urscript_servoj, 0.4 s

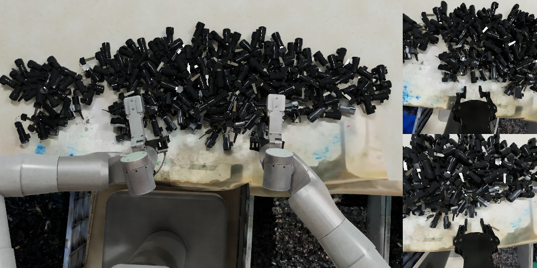R joints 38 70 -55 -115 127 40 -62, 390 -311 56, 33 -1 -94, -5 -100 0, 40. L joints -79 18 98 -103 -148 -14 79, 384 -10 60, 35 -1 -94, 21 -97 9, 39. Camera 299 -151 1292, 8 1 -100, 2 -100 -1
servoj([0.6625, 1.2133, -0.9567, -2.0102, 2.2086, 0.7066, -1.0759]) # right
rq_move(110) # right
servoj([-1.3714, 0.3138, 1.7181, -1.7980, -2.5882, -0.2501, 1.3873]) # left
rq_move(115) # left

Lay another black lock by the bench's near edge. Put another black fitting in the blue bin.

servoj([0.7054, 1.2229, -1.0060, -2.0101, 2.2110, 0.6936, -1.0624]) # right
rq_move(109) # right
servoj([-1.3708, 0.2998, 1.7164, -1.7806, -2.5897, -0.2315, 1.3826]) # left
rq_move(113) # left
